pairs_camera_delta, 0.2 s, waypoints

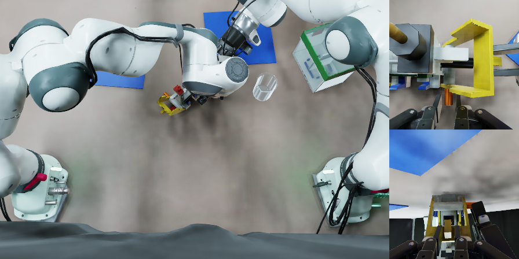R 51 -223 1184, -64 75 15, 72 66 -23, 21. L 48 -133 1200, -17 8 98, 70 -69 18, 23. Camera 1146, 1 -29 -96

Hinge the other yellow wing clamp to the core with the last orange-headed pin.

R: position x=+14 y=-16 z=-4 rotation rx=-0.1 ry=+0.2 rz=+0.0 grip=+1 | L: position x=-1 y=+0 z=-1 grip=+40
